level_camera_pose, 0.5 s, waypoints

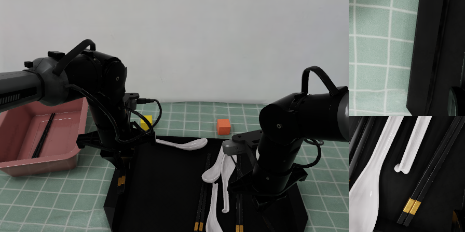R 163 460 264, 1 100 -1, 97 -1 25, 4. L -110 419 335, 1 100 5, 100 -1 4, 11. Camera 529, -1 66 75, 100 1 0
R541615316501600499597499525004 L472605334501600505600499504011

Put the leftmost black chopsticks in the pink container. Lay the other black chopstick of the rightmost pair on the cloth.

R536615309502600500589498546000 L458601341501600508600499504000
